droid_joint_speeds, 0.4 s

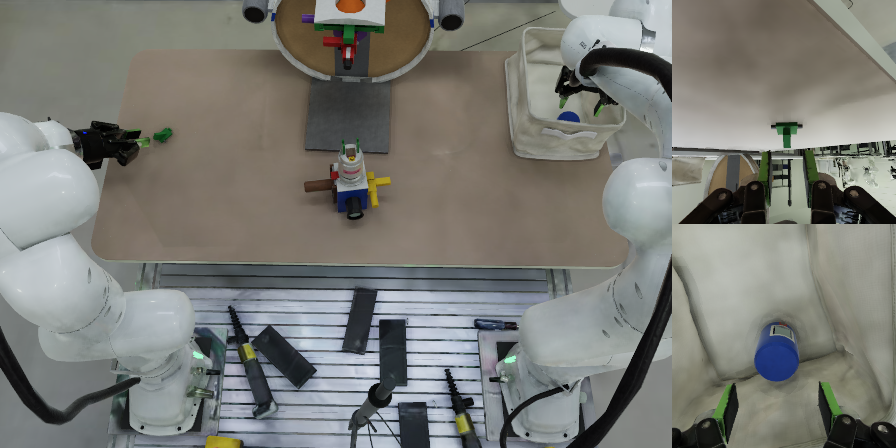R joints 4 -1 -13 -121 0 119 7, 527 -493 127, -1 0 -100, -26 -97 0, 69. L joints 8 -3 22 -147 -76 129 -45, 485 506 48, 55 -56 -62, 71 70 0, 29. Camera -245 18 1165, 42 2 -91, 2 -100 -1

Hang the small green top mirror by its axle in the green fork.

[0.00, 0.00, 0.00, 0.00, 0.00, 0.00, 0.00, 0.20, -0.06, 0.09, -0.04, 0.03, -0.16, 0.05, 0.08, 0.67]
